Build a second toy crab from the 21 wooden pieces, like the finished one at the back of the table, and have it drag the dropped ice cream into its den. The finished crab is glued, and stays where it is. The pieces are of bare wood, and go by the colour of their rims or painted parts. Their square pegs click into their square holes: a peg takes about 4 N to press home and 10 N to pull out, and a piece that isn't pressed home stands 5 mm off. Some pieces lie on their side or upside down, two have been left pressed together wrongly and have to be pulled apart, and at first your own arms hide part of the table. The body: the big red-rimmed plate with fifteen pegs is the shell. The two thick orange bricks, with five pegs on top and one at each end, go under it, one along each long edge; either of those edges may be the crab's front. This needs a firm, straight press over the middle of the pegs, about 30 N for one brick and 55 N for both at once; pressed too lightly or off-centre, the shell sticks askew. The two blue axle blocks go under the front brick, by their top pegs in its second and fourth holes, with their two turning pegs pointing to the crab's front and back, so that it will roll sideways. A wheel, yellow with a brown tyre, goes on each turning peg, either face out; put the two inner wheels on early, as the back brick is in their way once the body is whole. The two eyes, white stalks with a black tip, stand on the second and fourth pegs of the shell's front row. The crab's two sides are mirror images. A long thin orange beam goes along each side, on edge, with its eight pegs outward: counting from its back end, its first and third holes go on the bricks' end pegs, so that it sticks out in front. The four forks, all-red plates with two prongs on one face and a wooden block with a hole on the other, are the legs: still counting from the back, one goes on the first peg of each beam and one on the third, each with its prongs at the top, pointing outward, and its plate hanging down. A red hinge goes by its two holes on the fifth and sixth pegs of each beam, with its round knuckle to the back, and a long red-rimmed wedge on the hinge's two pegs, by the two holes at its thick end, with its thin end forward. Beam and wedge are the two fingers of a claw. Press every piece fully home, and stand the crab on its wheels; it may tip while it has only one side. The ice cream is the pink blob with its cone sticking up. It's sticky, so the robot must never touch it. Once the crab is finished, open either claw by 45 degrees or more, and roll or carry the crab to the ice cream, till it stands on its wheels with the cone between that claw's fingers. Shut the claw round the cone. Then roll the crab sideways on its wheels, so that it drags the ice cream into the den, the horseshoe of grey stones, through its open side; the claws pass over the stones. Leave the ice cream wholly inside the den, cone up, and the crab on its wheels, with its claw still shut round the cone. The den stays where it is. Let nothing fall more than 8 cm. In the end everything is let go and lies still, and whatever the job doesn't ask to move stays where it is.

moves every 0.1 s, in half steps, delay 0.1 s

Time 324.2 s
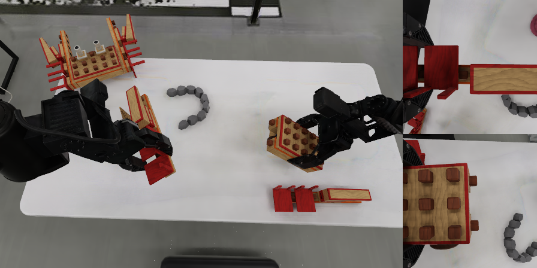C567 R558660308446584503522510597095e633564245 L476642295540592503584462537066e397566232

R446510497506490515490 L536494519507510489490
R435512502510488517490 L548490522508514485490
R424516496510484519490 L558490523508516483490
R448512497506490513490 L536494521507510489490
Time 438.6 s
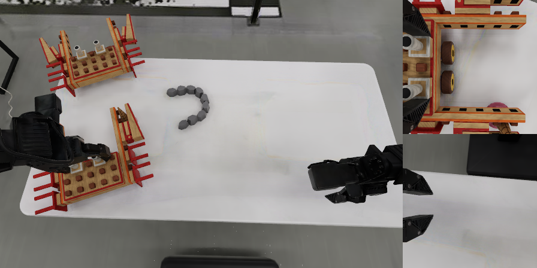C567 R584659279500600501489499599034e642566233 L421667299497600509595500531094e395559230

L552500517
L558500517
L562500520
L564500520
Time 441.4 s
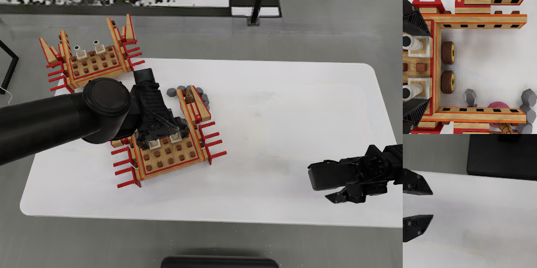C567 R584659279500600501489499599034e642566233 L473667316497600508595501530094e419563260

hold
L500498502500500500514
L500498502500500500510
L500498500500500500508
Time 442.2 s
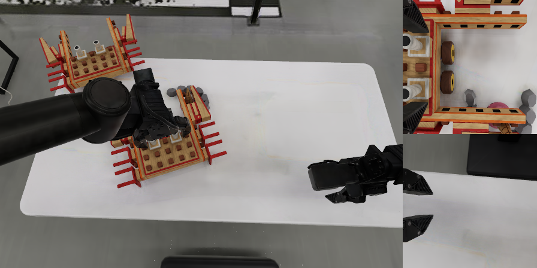C567 R584659279500600501489499599034e642566233 L473667316497600508595501531103e419562260

hold
L502472498
L502444496
L502420500
L502416498
L504420499
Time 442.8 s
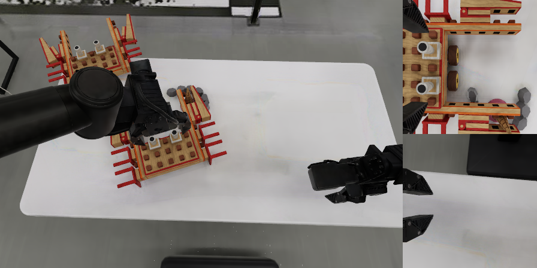C567 R584659279500600501489499599034e642566233 L473656315496600507595501531103e417559258

L504426499e482484484
L502456500e487496488
L502486500
L499504496
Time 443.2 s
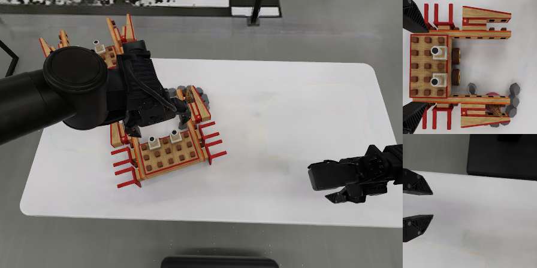C567 R584659279500600501489499599034e642566233 L474644315497600508595500531103e414555256

L498502498
hold
hold
hold
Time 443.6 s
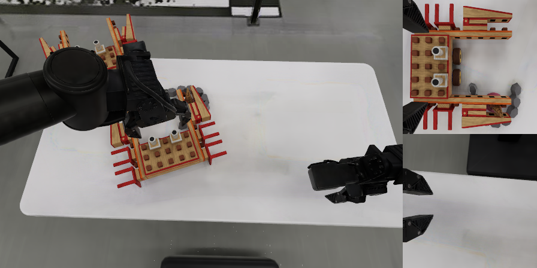C567 R584659279500600501489499599034e642566233 L474644315497600508595501530103e414555256

hold
hold
hold
hold
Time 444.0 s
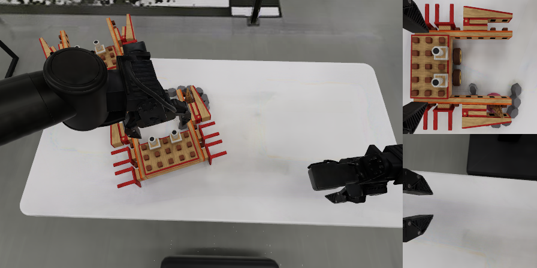C567 R584659279500600501489499599034e642566233 L474644314497600508595501531103e414555256

hold
hold
hold
hold
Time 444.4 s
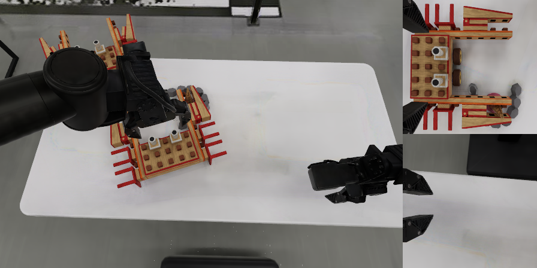C567 R584659279500600501489499599034e642566233 L474644314497600508595501531103e414556256

done
